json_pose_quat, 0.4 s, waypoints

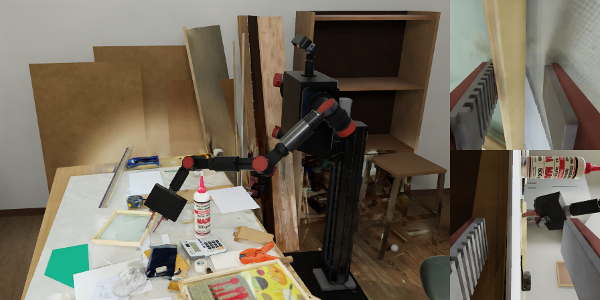R 274 66 13, 59 81 0, -1 0 100, 38. L 705 363 22, 53 16 -84, -84 21 -49, 24. Camera 570 1776 849, -10 -93 -34, -99 11 0
{"right": {"position": [0.274, 0.066, 0.013], "rotation": [0.221, 0.214, 0.673, 0.673], "gripper": 0.038}, "left": {"position": [0.705, 0.363, 0.022], "rotation": [0.263, -0.616, 0.734, -0.114], "gripper": 0.024}}

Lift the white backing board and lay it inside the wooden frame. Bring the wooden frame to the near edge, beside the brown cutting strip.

{"right": {"rotation": [0.220, 0.216, 0.674, 0.672], "gripper": 0.000}, "left": {"position": [0.706, 0.363, 0.023], "rotation": [0.263, -0.615, 0.734, -0.114], "gripper": 0.000}}
